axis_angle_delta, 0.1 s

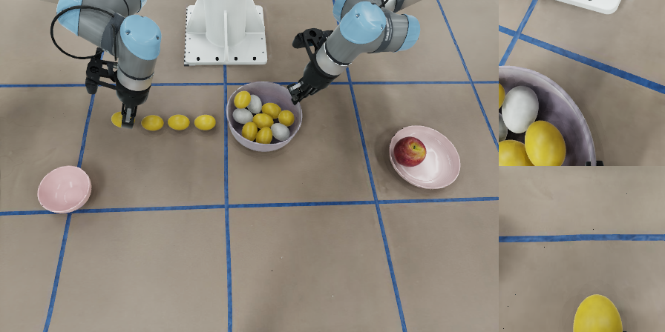R 353 -273 52, 0 -36 -93, -100 2 -1, 43. L 313 193 69, -11 -26 -96, -40 89 -19, 6. Camera 851 -3 802, -42 6 -91, 5 100 5

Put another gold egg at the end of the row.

right position: -0.2 -0.1 -1.8; rotation: 0.02 0.61 0.80 0.9; gripper: 0.2
left rotation: -0.78 -0.03 0.63 0.1; gripper: 0.0
